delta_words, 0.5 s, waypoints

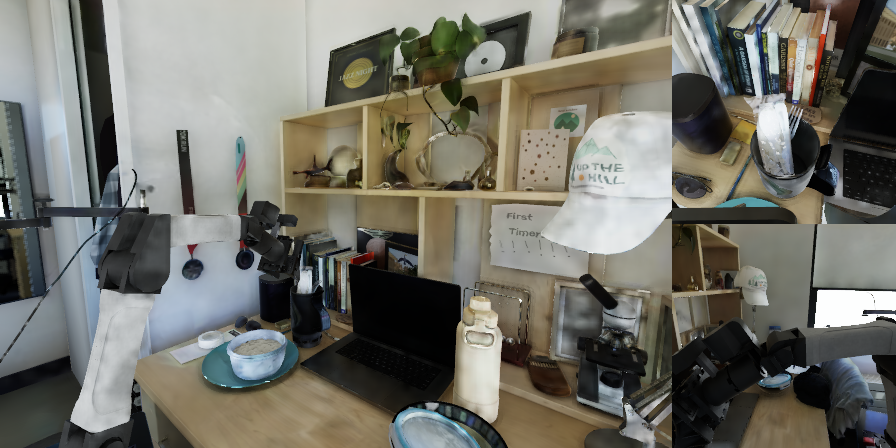R -142 275 899, 37 55 75, 90 0 -44, 68. Camera 517, 0 13 99, 100 1 0

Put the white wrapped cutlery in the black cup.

R left 2 up 16 near 3 tipaway 1 ccw 1 close 1
